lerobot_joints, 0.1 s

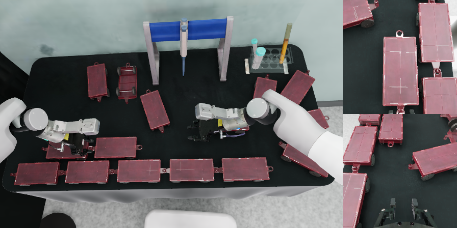R joints 63 39 -90 -76 44 3 46, 423 -1 74, -5 79 -61, 100 6 0, 31. L joints -96 75 122 -89 -26 6 -59, 364 366 72, 2 -31 -95, -100 -7 0, 31. Camera 142 2 886, 39 8 -92, 5 -100 -7
{"right_j1.pos": 63.5, "right_j2.pos": 38.7, "right_j3.pos": -89.8, "right_j4.pos": -75.9, "right_j5.pos": 43.6, "right_j6.pos": 2.8, "right_j7.pos": 46.2, "right_grip.pos": 44, "left_j1.pos": -96.0, "left_j2.pos": 75.2, "left_j3.pos": 121.6, "left_j4.pos": -89.2, "left_j5.pos": -25.6, "left_j6.pos": 5.7, "left_j7.pos": -58.7, "left_grip.pos": 45}

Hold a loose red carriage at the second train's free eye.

{"right_j1.pos": 64.1, "right_j2.pos": 40.7, "right_j3.pos": -89.8, "right_j4.pos": -74.1, "right_j5.pos": 43.2, "right_j6.pos": 1.4, "right_j7.pos": 48.7, "right_grip.pos": 45, "left_j1.pos": -96.1, "left_j2.pos": 73.6, "left_j3.pos": 121.3, "left_j4.pos": -93.2, "left_j5.pos": -25.7, "left_j6.pos": 9.8, "left_j7.pos": -56.8, "left_grip.pos": 46}
